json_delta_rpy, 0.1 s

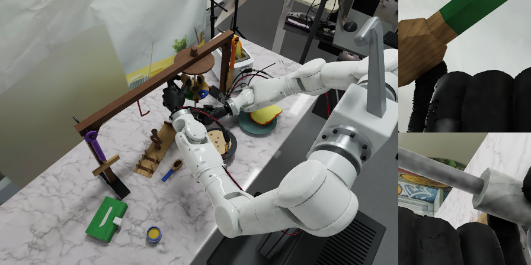R 577 -103 50, 87 11 -48, 5 -99 -13, 20, tips 23 -138 206, 32 -151 190, 12 -122 113, 25 -126 115, 25 -115 98. L 584 -48 290, 6 -96 27, 99 2 -13, 28, tips -14 147 191, -3 175 195, -8 130 109, -4 126 98, 9 126 85. Camera 41 551 1052, 36 -46 -81, -79 -61 0

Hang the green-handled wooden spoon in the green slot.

{"right": {"grip": 0.00}, "left": {"position": {"x": -1.7, "y": -2.1, "z": -0.5}, "rotation": {"roll": 1.5, "pitch": -1.1, "yaw": -0.3}, "grip": 0.00}}
